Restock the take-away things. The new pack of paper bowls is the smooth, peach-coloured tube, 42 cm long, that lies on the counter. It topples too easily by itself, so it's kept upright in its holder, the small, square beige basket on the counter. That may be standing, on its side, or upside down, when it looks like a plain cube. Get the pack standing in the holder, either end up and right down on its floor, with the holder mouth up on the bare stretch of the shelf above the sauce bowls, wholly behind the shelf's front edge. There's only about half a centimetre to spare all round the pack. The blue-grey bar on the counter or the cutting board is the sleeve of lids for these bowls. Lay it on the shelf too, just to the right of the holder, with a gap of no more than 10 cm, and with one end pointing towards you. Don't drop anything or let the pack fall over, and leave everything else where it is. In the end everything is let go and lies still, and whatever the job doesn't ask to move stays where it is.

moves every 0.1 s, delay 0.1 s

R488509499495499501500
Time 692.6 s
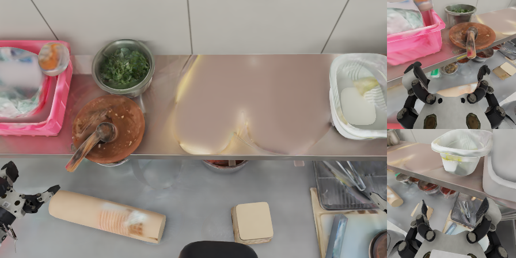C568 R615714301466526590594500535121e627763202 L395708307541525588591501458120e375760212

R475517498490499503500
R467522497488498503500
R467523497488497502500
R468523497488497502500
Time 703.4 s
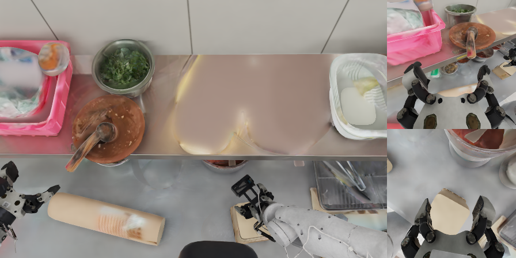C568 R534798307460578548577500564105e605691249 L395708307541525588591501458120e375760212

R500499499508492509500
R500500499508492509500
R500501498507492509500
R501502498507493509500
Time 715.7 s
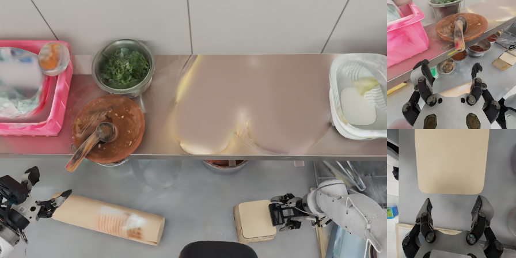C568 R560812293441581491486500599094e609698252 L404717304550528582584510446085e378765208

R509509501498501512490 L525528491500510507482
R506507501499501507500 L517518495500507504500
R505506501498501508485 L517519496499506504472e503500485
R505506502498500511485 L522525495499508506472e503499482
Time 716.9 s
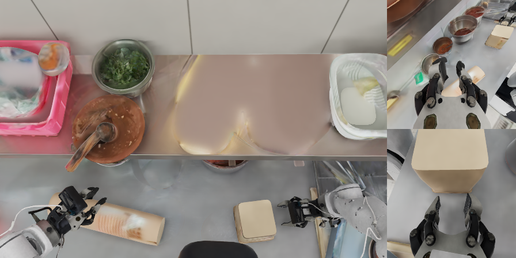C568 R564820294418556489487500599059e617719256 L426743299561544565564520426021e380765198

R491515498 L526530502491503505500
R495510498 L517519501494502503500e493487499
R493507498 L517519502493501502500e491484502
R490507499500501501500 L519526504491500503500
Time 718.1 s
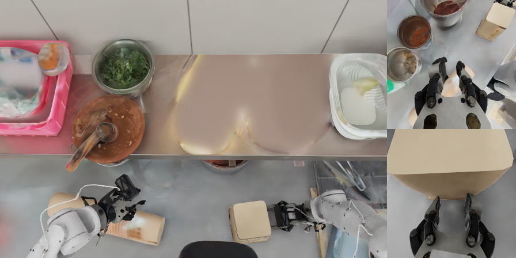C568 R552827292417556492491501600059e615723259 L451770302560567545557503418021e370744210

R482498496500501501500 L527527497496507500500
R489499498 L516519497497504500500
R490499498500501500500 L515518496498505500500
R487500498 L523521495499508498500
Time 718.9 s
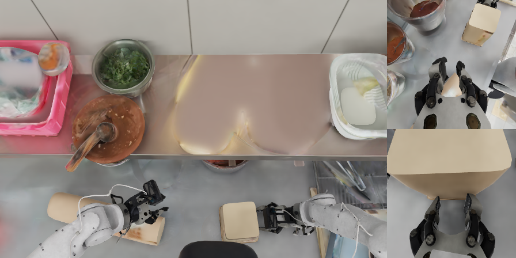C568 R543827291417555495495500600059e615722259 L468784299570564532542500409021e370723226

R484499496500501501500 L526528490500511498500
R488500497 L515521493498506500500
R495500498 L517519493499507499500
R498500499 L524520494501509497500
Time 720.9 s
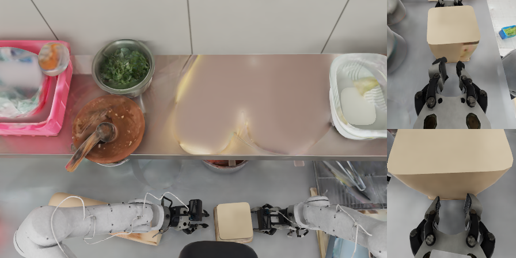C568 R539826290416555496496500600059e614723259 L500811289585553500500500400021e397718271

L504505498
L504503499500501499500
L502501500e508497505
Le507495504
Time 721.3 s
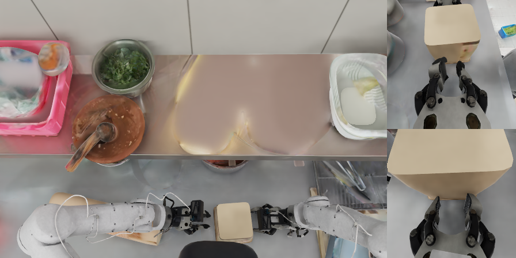C568 R539826290416555496496500600059e614723259 L501812288586552498498500400021e399718272

hold
hold
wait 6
R501500499 L509503498500498501500
R502501498500499499500 L518505497500495501500
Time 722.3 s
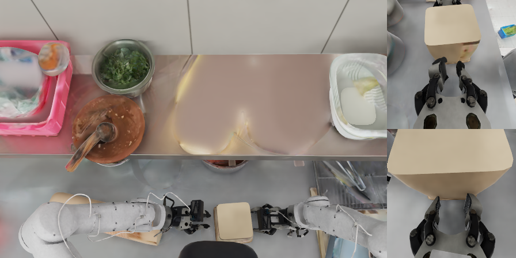C568 R539826290416555496496500600059e614723259 L502813289585553501501501400021e401718274

R503501498 L519503493
R502500499 L515502494
R502500500 L511497498e512494507
R503500500 L508493499e511490505
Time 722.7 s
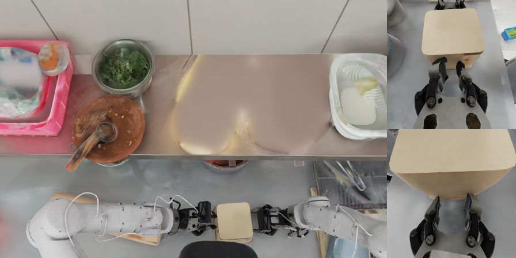C568 R539827290417555495495501600059e614722259 L508813288585553503503500400021e404718276

R504500500 L508487500
R504499501 L510484499
R505499501 L513482499
R506499501 L515481499
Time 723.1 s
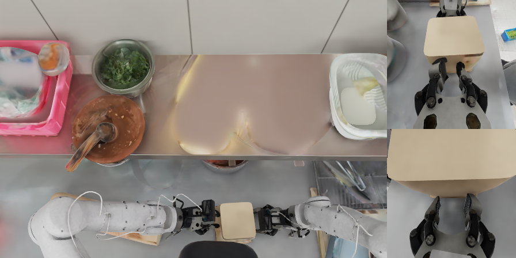C568 R540826289417555495495501600059e615722259 L511808288585553503504500400021e407715277

R506500501 L517481499
R505500502 L518481498
R506498501 L519483498
R507495501 L519484499
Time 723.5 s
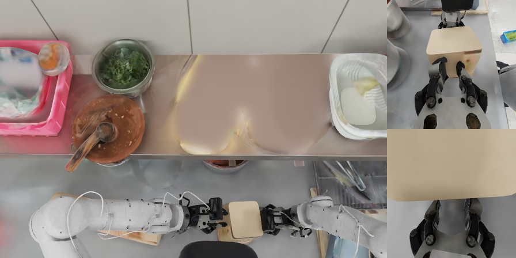C568 R543827289417556495495501600059e615722258 L518801289585553503503500400021e409711277

R509495502 L520485500
R510495503 L520486500
R511496502 L521488500
R513496503 L521489501
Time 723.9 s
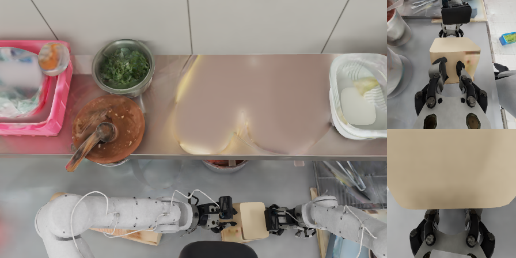C568 R547825289417556495495501600059e617721256 L526796289585553502503500400021e414709279

R514497503 L522490501
R515497503 L522491502
R516498503 L523493501
R515498503 L521494501
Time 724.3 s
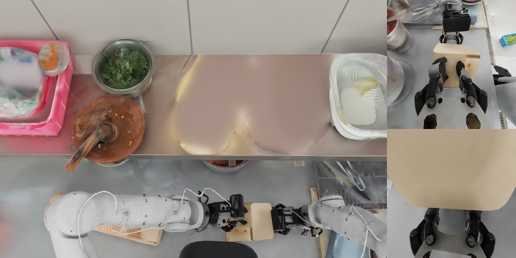C568 R552824290417555495494501600059e618721255 L534793289585553503503500400021e419709280

R510499502 L514497499
R508501502 L512498500
R508501501 L511499500
R507502501 L511499499
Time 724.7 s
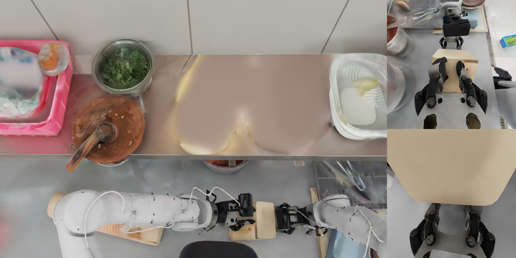C568 R555825290417555495495500600059e619721254 L539791289585553503503500400021e423709281

R505501500 L508500499
R504501500 L507500499
R504501501 L506501499
R504501501 L506501499
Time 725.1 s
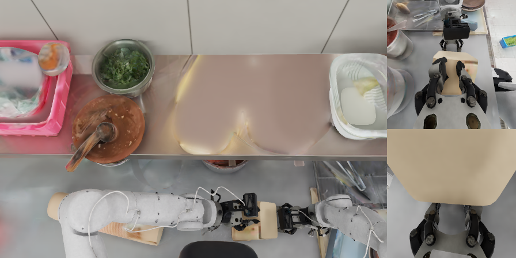C568 R557825290417556495495500600059e619722253 L542791290585553503503500400021e426709282

R503501500e503504497 L506501499
R503501500 L506501499
R502500502 L505501499
R501499502 L502501499
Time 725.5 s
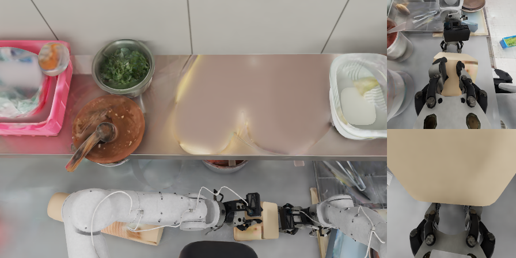C568 R558826290417556495495501600059e619722253 L544791290585553503503500400021e427710283

hold
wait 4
R504501501 L497499499
R507502501 L494497499
R510505500 L492496498
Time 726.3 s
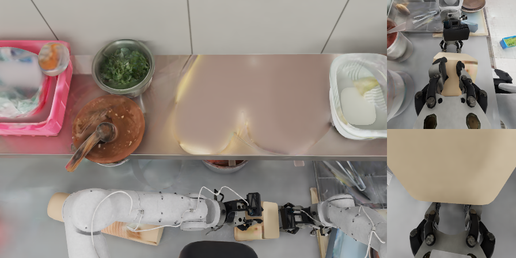C568 R559825291416555496495500600059e620723253 L543791289585553502503500400021e426710282

R511506499 L491495498
R513506499499500498500 L489497497
R514506499499500497500 L488499496
R516505499500500495500 L487501495
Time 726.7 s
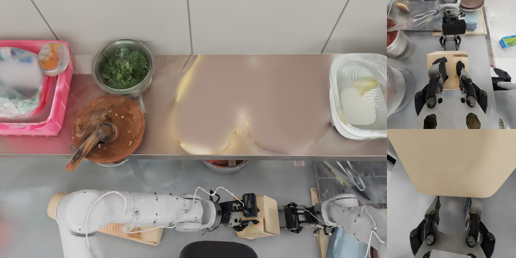C568 R563827291417556495494500600059e620723252 L539790289585553502503500400021e423708281

R517503500500500494500 L486501495
R518500500501500493500 L486501496
R517498500501500493500 L487500497
R511498500500500495500 L492500498
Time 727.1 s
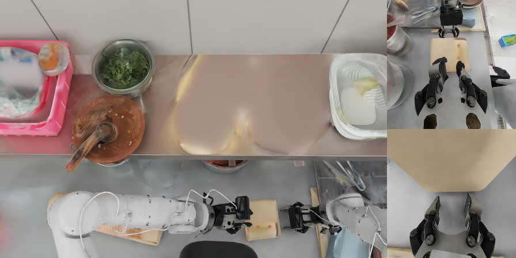C568 R569826291422563496494500600059e621720251 L534791287585553502503500400021e419708280

R508497500500500496500 L494499498
R507497499500500496500 L495499498
R507496499500500496500 L495499499
R506496499500500496500 L496499500
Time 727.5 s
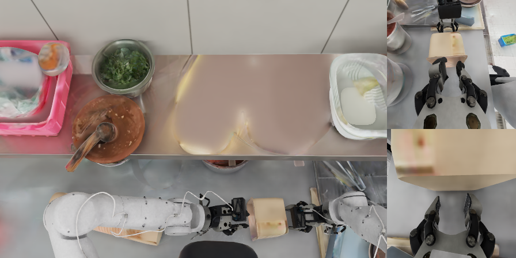C568 R572824292426567496494500600059e621717249 L532791286585553502503500400021e417708279

R506497499500500497500 L497499500
R505497499500500497500 L497499499
R506498499500500496500 L497499499
R505498499500500497500 L497499500
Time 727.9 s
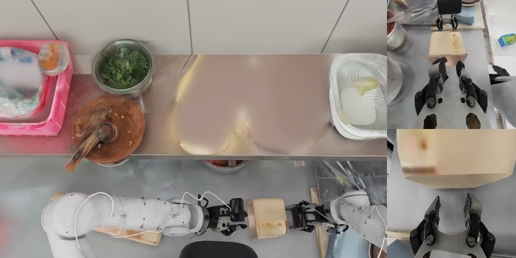C568 R573823292428569496494500600059e621715248 L531792286585553502503500400021e416708279

R503499499 L498498500
R502501498
R502502498
R502502498
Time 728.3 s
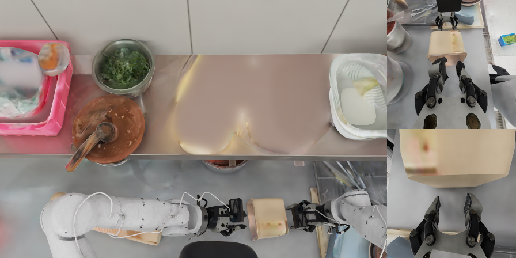C568 R574823292428570496494500600059e621714247 L530791286585553502503500400021e416707279

R502502499
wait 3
L501512494500499507506
L502524488499497514506
L504527482498498517512
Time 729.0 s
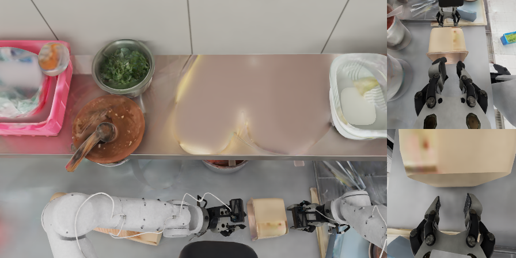C568 R574823291429570496494500600059e621714247 L530796284579561505506500400025e420706279

L505526482498498517509
L504515489499499509505
L504513490499500508508
L502517491499498510507
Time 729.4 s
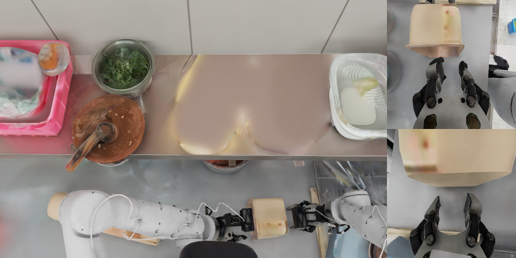C568 R574823291429570496494500600059e621714247 L531804280567574506509500400036e429705281

L504517489499499510505
L503509493499500506500
L503507495500500505508
L502509496500499505508
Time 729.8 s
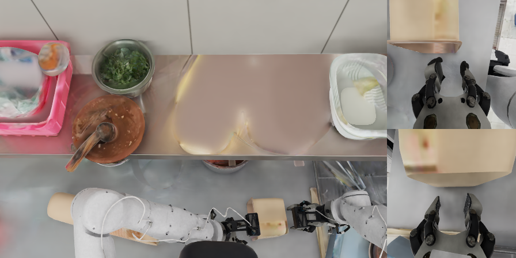C568 R574823291429570496494500600059e621714247 L531809277558581506510500401043e436705282

L502509495499499505505
L502507495499499504500
L502505496499500503500
L502505496499500503500
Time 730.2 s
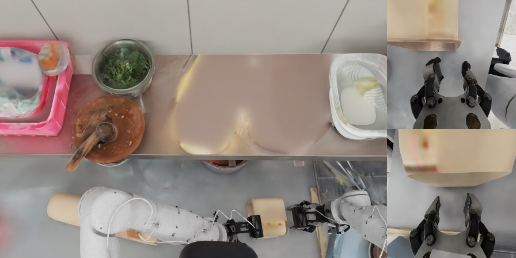C568 R574823291429570496494500600059e621714247 L531812275553585506512500401047e440706283

L502505496499500503500
L502505496500500503500
L502505497500499503500
L502503497
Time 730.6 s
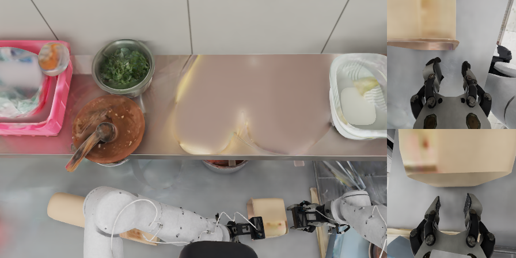C568 R574823291429570496494500600059e621714247 L531814274549587507512501401047e442706283

L502501498
hold
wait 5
L507507499
L513514499499501500500
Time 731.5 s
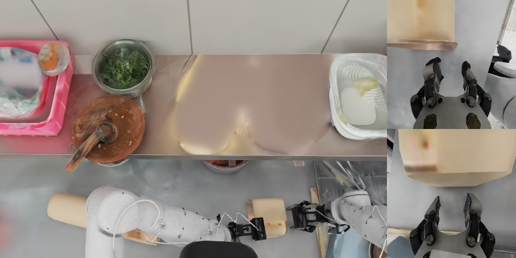C568 R574823291429570496494500600059e621714247 L533815274549587507513501401047e445708283

L517513499
L516509501
L513506501
L508503500
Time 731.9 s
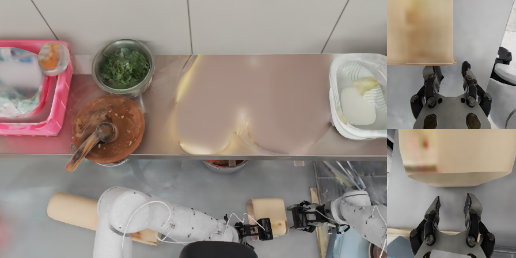C568 R574823291429570496494500600059e621714247 L539819274549587506512500401047e450711284

L506503500
L507503500
L507503500
L506502500
